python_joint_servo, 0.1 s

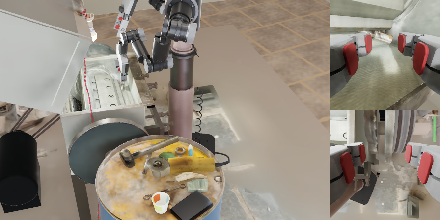R joints -64 97 -142 134 6 -135 -144, 427 -254 171, 38 15 -92, 35 -94 -1, 90. L joints -100 -110 150 -82 -3 75 -84, 376 -41 -12, 17 -47 -87, 30 -81 50, 61. Torso joints 206. Base. Head 24 60. Camera -114 2079 1378, 8 -79 -61, -99 -10 0
right.servo_j([-1.109, 1.691, -2.475, 2.331, 0.105, -2.352, -2.505])
right.gripper.move(0.090)
left.servo_j([-1.741, -1.926, 2.622, -1.437, -0.051, 1.308, -1.463])
left.gripper.move(0.061)
torso.move(0.206)
base.move(0.000, 0.000, 0.000)
head.move(0.418, 1.046)

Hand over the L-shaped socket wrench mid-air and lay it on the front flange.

left.servo_j([-1.741, -1.927, 2.622, -1.428, -0.051, 1.301, -1.463])
